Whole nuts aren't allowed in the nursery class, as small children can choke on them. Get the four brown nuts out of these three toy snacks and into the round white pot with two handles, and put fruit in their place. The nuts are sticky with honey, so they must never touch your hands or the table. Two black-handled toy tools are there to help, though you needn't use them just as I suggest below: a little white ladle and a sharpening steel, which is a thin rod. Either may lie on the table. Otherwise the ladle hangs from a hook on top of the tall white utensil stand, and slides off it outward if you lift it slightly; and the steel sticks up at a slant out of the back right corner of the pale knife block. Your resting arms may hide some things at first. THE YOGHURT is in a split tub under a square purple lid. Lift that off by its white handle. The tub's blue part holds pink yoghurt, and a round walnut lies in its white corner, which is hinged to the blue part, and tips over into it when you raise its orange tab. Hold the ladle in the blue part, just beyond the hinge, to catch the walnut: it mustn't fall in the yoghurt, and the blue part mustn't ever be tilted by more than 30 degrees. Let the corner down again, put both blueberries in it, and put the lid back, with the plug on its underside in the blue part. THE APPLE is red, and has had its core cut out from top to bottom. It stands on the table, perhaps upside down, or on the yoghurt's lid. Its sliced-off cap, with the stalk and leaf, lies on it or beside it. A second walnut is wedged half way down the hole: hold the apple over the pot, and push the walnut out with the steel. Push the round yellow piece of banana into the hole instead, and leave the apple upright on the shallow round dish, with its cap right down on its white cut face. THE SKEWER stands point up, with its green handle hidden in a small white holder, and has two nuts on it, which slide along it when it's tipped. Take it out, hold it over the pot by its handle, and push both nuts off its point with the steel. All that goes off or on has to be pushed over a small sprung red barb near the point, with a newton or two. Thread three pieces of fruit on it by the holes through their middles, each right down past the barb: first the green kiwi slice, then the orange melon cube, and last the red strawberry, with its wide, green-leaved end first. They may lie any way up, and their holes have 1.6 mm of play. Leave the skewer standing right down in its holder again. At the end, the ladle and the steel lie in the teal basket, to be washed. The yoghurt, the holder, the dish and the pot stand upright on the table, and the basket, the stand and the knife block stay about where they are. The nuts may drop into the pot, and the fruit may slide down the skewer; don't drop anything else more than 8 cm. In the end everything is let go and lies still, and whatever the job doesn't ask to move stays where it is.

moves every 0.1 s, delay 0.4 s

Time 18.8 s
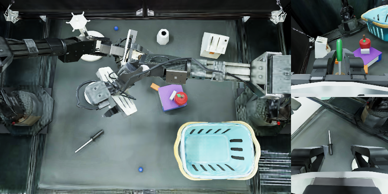C578 R466661271436565459556502417043 L510669319597523488481533408012

R503566499499501498500
R505550499500502498500
R505535499
R504518497
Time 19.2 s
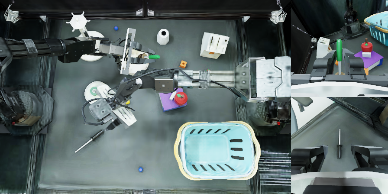C578 R465678263440562450565501424043 L510668320597520490484529406012

R503509496 L500501502
R502501496 L500502501
R502501496 L500503501
R502501496 L500503500
